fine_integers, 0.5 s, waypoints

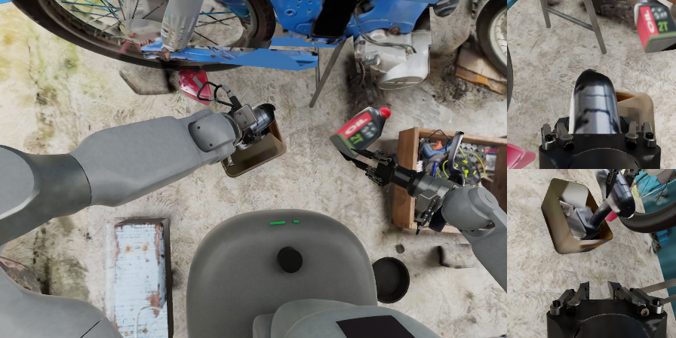R 379 -192 243, 46 58 -67, 81 2 58, 27. L 471 95 213, 30 -39 -87, -84 -54 -4, 68. Camera 298 201 1021, 5 -13 -99, 0 -99 13
37894,-19165,24294,17937,22409,12733,2698,47142,9501,21303,24984,-13811,6834,6764

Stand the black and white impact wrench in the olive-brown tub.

37903,-19099,24314,17930,22414,12728,2876,46942,9502,21103,25019,-13749,6971,8690
